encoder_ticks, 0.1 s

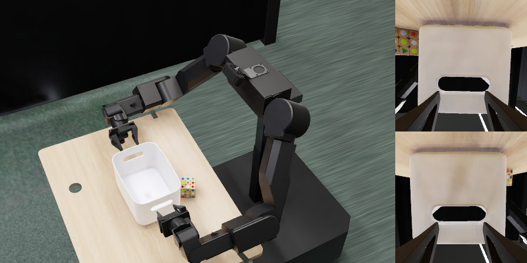R joints -34 28 19 -65 102 -84 -62, 556 -152 114, 2 95 -30, -100 2 1, 58. L joints 38 -29 -23 58 -93 89 68, 563 171 109, -2 -95 -30, 100 -2 -3, 59. Torso joints 157. Base. Camera 1050 1300 1799, -33 -61 -73, -88 47 0
1657,2366,2259,1304,3213,1098,1339,58,2479,1715,1787,2705,986,3061,2820,59,157,0,0,2048

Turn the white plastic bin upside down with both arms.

1656,2367,2259,1304,3214,1097,1340,60,2485,1715,1787,2708,982,3062,2816,60,157,0,0,2048
